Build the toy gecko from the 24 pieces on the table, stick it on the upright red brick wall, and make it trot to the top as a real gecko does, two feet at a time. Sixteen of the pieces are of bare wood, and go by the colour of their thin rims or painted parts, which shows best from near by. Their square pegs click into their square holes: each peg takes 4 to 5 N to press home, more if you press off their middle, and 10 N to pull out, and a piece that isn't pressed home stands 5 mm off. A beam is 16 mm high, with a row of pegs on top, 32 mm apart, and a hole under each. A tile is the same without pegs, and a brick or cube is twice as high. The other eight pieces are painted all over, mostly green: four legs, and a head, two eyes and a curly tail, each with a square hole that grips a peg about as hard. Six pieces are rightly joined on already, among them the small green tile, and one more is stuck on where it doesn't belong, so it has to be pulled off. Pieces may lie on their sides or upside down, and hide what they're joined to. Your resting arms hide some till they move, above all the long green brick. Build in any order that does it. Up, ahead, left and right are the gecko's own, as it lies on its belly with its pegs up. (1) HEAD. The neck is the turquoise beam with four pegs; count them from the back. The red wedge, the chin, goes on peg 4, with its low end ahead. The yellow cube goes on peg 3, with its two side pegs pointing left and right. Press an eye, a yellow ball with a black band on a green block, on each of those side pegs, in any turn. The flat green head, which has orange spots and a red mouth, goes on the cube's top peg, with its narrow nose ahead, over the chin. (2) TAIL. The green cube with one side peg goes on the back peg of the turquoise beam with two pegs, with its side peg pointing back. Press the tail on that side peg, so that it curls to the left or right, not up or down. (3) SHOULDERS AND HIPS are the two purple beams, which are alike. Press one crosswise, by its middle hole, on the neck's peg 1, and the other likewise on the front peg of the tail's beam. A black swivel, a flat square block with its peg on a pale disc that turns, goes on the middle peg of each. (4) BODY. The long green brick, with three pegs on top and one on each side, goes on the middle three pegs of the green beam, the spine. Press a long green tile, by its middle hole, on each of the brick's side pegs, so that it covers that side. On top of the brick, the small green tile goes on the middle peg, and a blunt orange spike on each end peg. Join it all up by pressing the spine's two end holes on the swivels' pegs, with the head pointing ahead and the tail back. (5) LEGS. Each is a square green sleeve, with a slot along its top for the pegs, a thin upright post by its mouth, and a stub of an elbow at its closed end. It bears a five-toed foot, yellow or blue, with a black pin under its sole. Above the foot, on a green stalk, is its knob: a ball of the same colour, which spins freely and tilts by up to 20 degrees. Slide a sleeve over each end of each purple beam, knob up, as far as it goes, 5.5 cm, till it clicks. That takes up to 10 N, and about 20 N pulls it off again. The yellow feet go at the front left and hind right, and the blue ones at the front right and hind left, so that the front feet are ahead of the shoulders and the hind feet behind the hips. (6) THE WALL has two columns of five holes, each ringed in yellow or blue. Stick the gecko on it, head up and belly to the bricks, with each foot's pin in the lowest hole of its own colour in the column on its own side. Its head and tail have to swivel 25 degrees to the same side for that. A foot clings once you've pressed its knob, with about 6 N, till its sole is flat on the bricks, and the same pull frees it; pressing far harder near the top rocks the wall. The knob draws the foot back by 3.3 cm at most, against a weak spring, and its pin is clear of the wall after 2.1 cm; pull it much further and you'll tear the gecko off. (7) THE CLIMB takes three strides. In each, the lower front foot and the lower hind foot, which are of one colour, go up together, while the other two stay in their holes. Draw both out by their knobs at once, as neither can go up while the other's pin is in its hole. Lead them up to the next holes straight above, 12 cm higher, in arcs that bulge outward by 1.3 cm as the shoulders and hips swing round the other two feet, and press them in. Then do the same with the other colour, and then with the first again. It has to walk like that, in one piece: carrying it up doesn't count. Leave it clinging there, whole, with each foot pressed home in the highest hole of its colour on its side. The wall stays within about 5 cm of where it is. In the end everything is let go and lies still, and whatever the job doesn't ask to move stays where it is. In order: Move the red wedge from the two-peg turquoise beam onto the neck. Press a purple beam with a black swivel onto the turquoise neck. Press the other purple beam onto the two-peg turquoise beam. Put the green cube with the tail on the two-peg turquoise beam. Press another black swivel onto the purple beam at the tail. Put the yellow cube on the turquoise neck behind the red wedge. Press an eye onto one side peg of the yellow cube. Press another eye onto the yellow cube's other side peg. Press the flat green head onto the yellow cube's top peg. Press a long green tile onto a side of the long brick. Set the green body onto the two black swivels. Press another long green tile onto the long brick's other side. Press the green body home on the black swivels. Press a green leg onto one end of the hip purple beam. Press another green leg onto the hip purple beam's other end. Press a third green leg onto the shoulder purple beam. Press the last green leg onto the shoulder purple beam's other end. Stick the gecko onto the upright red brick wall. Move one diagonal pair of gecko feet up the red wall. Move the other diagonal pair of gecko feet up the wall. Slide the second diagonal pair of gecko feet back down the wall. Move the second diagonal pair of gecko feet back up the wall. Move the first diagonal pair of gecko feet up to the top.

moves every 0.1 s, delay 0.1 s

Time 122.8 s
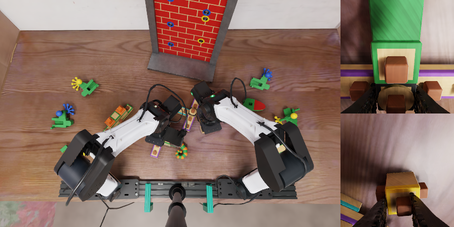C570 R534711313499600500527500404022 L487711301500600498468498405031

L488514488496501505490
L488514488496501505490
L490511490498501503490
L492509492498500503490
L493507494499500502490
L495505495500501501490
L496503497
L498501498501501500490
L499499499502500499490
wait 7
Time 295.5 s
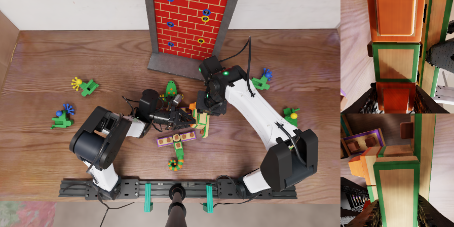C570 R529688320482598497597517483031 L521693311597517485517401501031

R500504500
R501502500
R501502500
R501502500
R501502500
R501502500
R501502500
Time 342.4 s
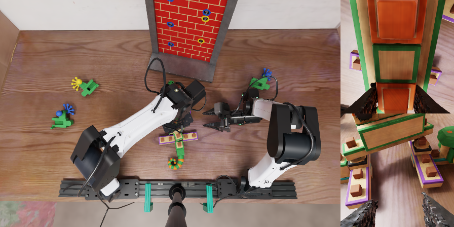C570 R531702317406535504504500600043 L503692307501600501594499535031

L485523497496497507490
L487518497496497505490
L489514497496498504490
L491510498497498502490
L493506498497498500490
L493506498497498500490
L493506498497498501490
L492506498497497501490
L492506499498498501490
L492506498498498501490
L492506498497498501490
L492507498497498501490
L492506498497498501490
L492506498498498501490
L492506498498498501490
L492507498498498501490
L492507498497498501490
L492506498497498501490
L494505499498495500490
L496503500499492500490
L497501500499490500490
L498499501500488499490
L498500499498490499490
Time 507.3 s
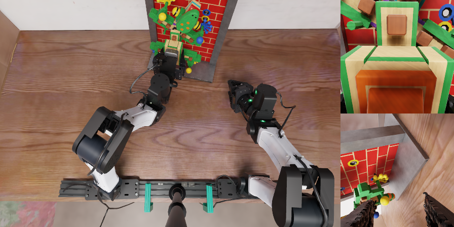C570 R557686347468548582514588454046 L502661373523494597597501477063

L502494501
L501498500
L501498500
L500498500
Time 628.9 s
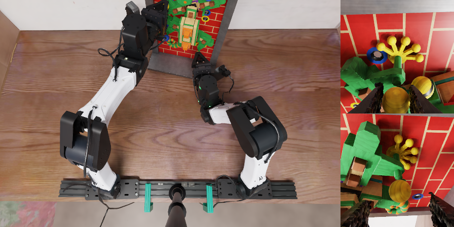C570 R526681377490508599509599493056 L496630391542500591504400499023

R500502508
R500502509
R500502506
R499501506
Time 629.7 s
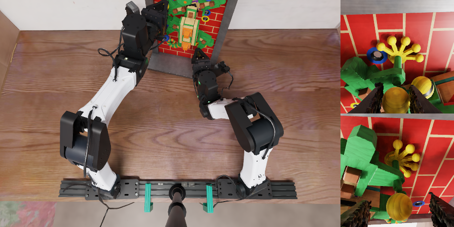C570 R527682382491508599509599493056 L496630391542500591504400499023

R499500502
R499500500501499500460
R499501500500499500460
R499501500500499500479
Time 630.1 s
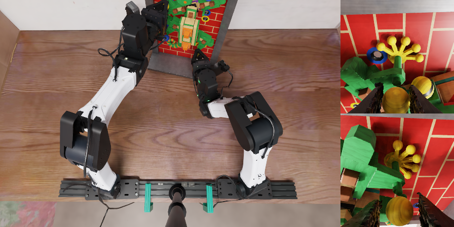C570 R527682383490508599509599492029 L496630391542500591504400499023

R500500500501500500491
R500500500500500500491
R500500500500499500492
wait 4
R495502495500498500490 L500497497
R490504491499497500490 L500496493501500499490
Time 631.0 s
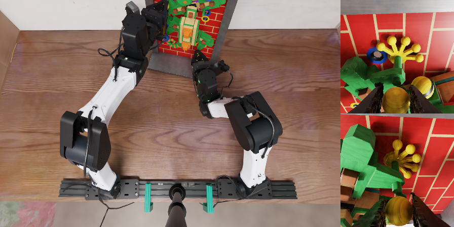C570 R526682383490508599509599493024 L496630391542500591504400499023

R490504491499497499490 L499495493
R491504487499497499490 L497496489
R492504484 L497495486
R492504484499497499490 L497495486
R491503482 L496495483
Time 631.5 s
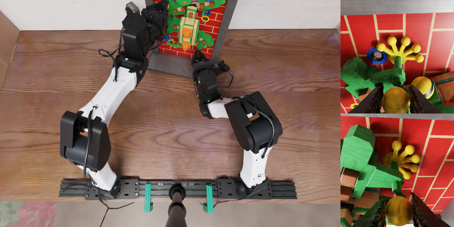C570 R527682383490508599509599493024 L496630391541500591503400498023

R491501480499498499490 L495495480
R492500480 L494495480
R493500482 L495495482
R494499484499500500490 L496495483
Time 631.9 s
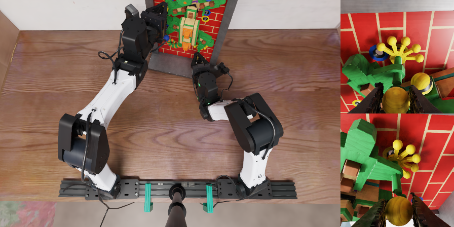C570 R526683380489508599510599493024 L495630389541500591503400499023

R496497487 L496495485500501500490
R499496489501502500490 L496495488
R499496490 L497495489
R499496490 L497495488
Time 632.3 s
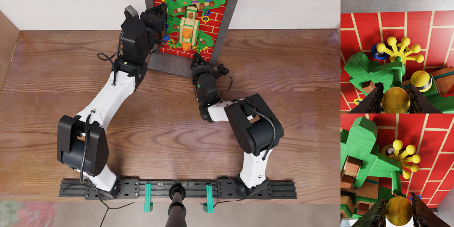C570 R526683379489509599510599492024 L495630388541500591504400499023

R499496490 L498495488
R499496490 L498495488
R499497490 L498495488
R499496491 L498495488
R499496491 L498495488
R498496491 L499495490
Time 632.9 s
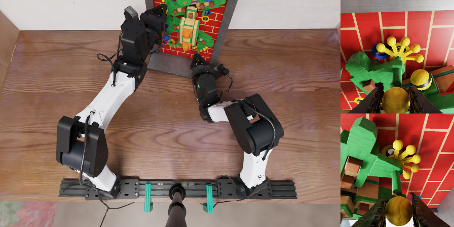C570 R526683379489508599510599493024 L495631387541501591504400499023

R499496491 L500494493
R499496491 L500494495
R498496491 L500494496
R498496491 L501494496
R499496491 L501494496
R499496491 L501494496
R499496491 L500494496
R499496491 L500494497
R499496491 L501494497
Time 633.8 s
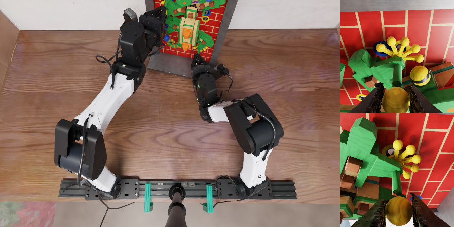C570 R526683379490509599510599492024 L494631386541501591504400500023

R499495492 L501494497
R500495495 L500494497
R500495498 L500494498
R500495499 L500494497
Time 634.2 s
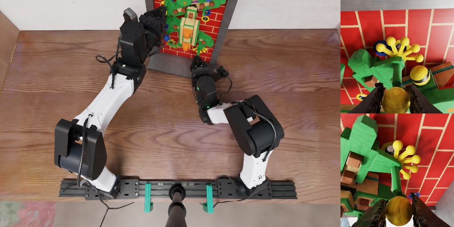C570 R525683377490509599510599492024 L494631386541501591504400500023

R500495499 L500494498
R500495499 L500494498
R500495499 L500494498
R500496499 L500494498
R500497499 L500494498
R500497500 L500495498
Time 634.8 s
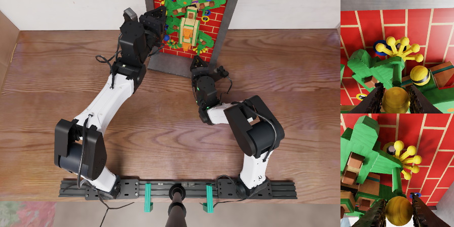C570 R525682377490508599510599492024 L494630386541501591504400500023

R500497500 L500495498
R500498500 L500495498
R500498500 L500495498
R500498500 L500495499
R500497500 L500495499
R500498500 L500495499
R500498500 L500495499
R500498500 L500495499
R500498500 L500496499
R500498500 L500496499
R500498500 L500496499
L500497499
L500497499
R500497500 L498494499
R499495499 L497492499
R501492499 L494485499
R503488499 L493479501
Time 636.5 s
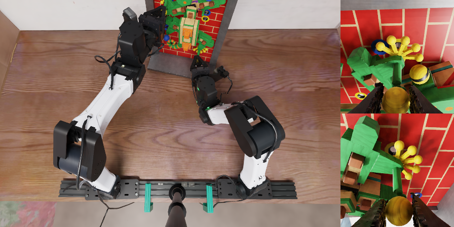C570 R525682377491509599510599492024 L494630385541502591504400500023

R505481499 L491468503
R507474500 L491459505503499499490
R507468500 L492453504504499498490
R505464501 L494450503505500498490
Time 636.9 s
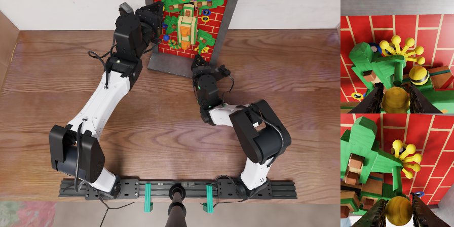C570 R526678375491511599511599490024 L492625385541505591505400503023

R505460502503499502490 L496450502505500498490
R503458504503499502490 L498450502505500498490
R499456506503498502490 L501452502505500498490
R497456508503499502490 L503455503506500498490
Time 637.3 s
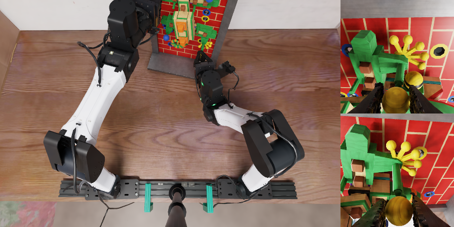C570 R528668374491511599511599490024 L491612384541506591505400504023

R494459508503499502490 L505460505506500498490
R493463508503499502490 L508466506505500498490
R493468508503499501490 L508472505504500498490
R493471508 L508475505504500498490
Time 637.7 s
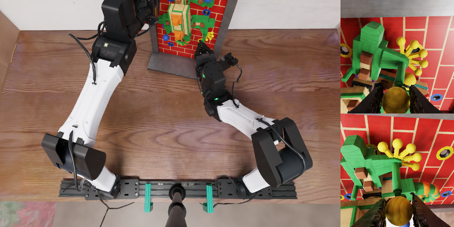C570 R527659375491510599510599491024 L492605384541504591505400503023

R493476507 L506480505504500498490
R493480505 L505483505504500498490
R494484505 L505486505504500499490
R495485504 L504487505504500499490
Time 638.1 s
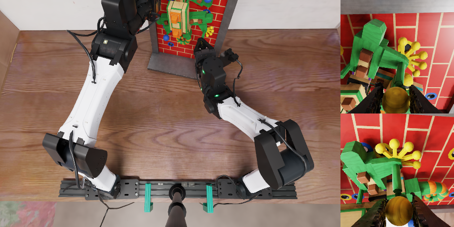C570 R526655376491510599511599491024 L493602384541504591504400502023

R495486504 L504488505504500499490
R495487504 L504488505504500499490
R495487504 L504488505504500499490
R495487504 L504488505504500499490
R495487504 L504488505504500499490
R495487504 L504488505504500499490
R496489504 L503490504503500499490
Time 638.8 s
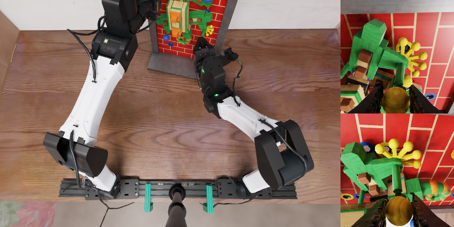C570 R526653376491509599510599492024 L493601385541503591504400501023

R498494503 L502493503
R499498502 L501496502
L500496501
L500496501
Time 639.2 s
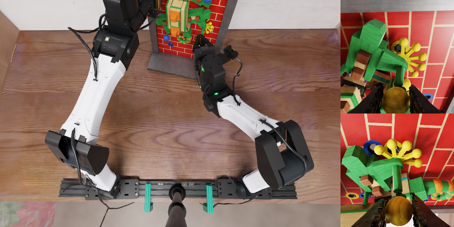C570 R525652377490508599510599493023 L494600385541502591504400500023

L500496501
L500497501
L500497501
L500497501
L500497501
L499497501
L499498501
L499498501
R500502501 L499498501
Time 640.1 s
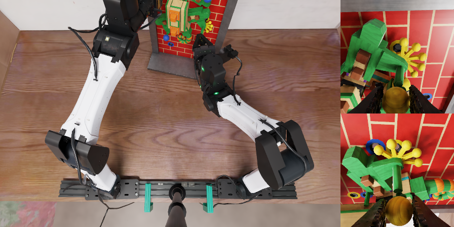C570 R525651377490507599510599494023 L494599385541501591504400500023

R500502501 L499498501
R500502500 L499498501
R500502500
R500502500
R501502501
R501502500
R500502500
R501505500 L499502500
R502508500 L498505500
R503509500 L498508500
R502511500 L499509499
R503513499 L498510499
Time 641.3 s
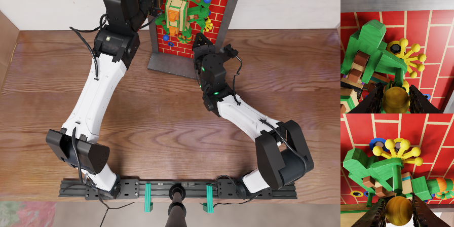C570 R524650377489506599509599495023 L494599386541499591503400498023

R503512499 L498509499
R503512499 L498509499
R502511499 L499509501
R502511499 L499509503
R502510499 L500508505
R502510499 L500508507
R503510499 L500508506
R503510499 L500508505
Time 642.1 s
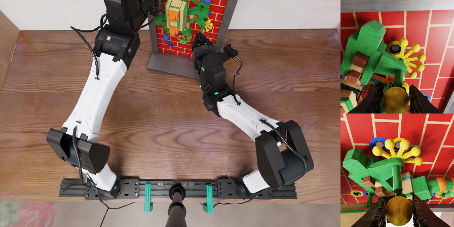C570 R524650377489506599509599495023 L494599386541499591503400498023

R502510499 L500508505
R502510499 L500508505
R503510499 L499508505
R503510499 L499508505
R503510499 L499508505
R502510499 L500508505
R502510499 L499507505
R502510499 L500508505
R502510499 L499508505
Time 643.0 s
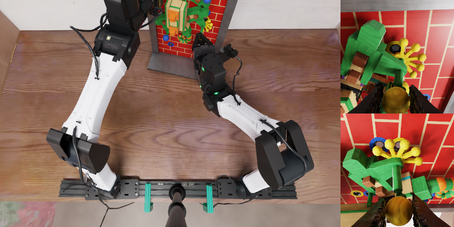C570 R524650377489506599509599495023 L494599386541499591503400498023

R502510499 L499508505
R502510499 L499508505
R503513499496502499490 L498511505498499501490
R504515499495502498490 L497514506496498501490
R504515499495502498490 L497514506496498501490
R505514499496502498490 L496516506495497502490
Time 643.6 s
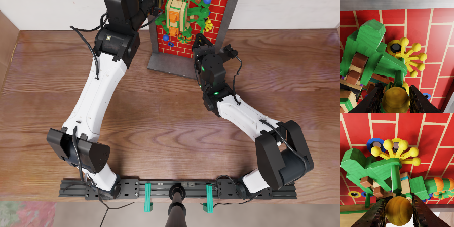C570 R524651377489507599510599494023 L495599386542500591503400498023

R505515499495503498490 L495518507494496502490
R505515498495503498490 L494518507495496502490
R504514498496502498490 L494518507495496502490
R503512499496501499490 L493518507495495502490
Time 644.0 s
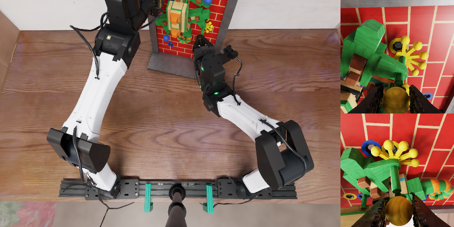C570 R525652377491509599511599492023 L495599386542501591504400500023

R503512499496501499490 L492518507495495502490
R502510499497501499490 L493516506495496502490
R502507499 L495513503496498502490
R502507499 L496513502496498501490
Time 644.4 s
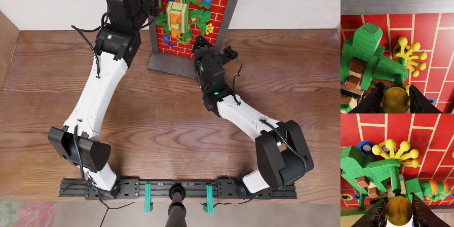C570 R525654377491511599511599490023 L494601388540502592504400501023

R502507499 L497513502496499501490
R502507499 L497514502496499502490
R502507499 L498514501496499502490
R503505499 L498515501496499502490
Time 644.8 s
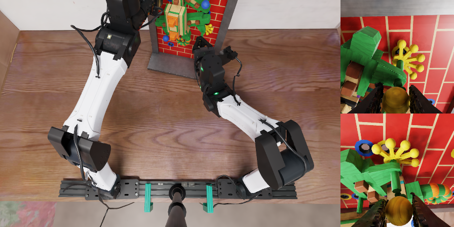C570 R525654376491512599512599489023 L494600388539502592504400500023

R503505499 L498515501496499502490
R503504500 L498515501496499502490
R502503500 L498514501496499502490
R502503500 L498514501496499502490
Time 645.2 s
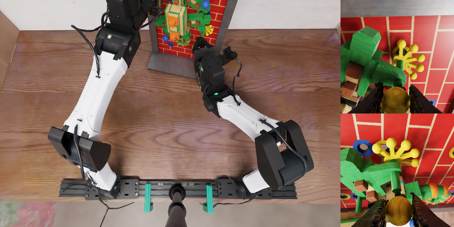C570 R525655376490512599512599489023 L494600388539502592504400500023

R502503500 L498514501496499502490
R503503500 L498514501496499502490
R503503500 L498514501496499501490
R503503500 L498514501496499501490
R502503500 L498514501496499502490
R502503500 L498514501496499502490
R502503500 L498514501496499501490
R502502500 L498514501496499501490
R503499500501502501490 L500505503498499501490
R503496501502502502490 L501497505500499500490
R503493501503502502490 L501496509
R502491501504502502490 L501497510501498500490
R502491501504502502490 L500498510
R502491501504501503490 L500499512501498500490
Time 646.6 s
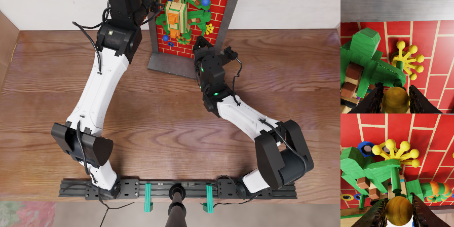C570 R526653377491510599511599491023 L494600391537502593504400500023

R502492501503501502490 L499500511501498500490
R501492500503501502490 L496500512502497500490
R501492501503501502490 L496501512502496499490
R501492501503501502490 L495501513502496499490
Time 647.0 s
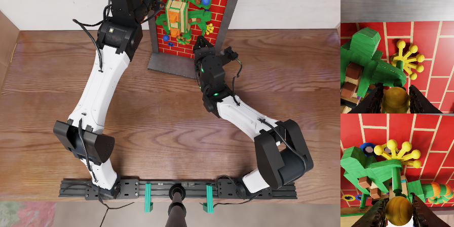C570 R526653377492509599510599492023 L494600391538503593504400501023

R501492501502501502490 L495501513503496499490
R500492500 L495501513503496499490
R500492500 L497501510502497499490
R501492500 L499500508502498500490
R501492501502501502490 L500499506501499500490
R501492501 L502499504
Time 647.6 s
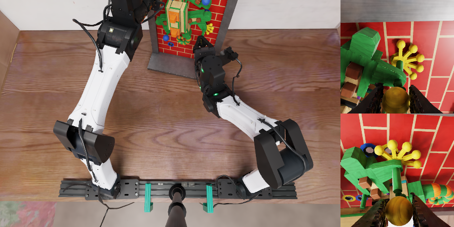C570 R526653377492509599510599492023 L494600391538503593504400502023

R501492500 L504498502501501500490
R501492500 L505497500
R500492500 L505497500
R501492500 L504498500
R501492501 L504498500
R501492500 L504498501
R500492500 L503498501
R500492500502500502490 L503498501
R501492500 L504498501
R500492500 L504498500
R500492500 L503498501
R500492500 L503498501
R500492500 L503497500
R500492500 L504498500
R500492500 L504498500
R498488500504499503490 L506495499503503499490
R496485500505497503490 L509492498504505499490
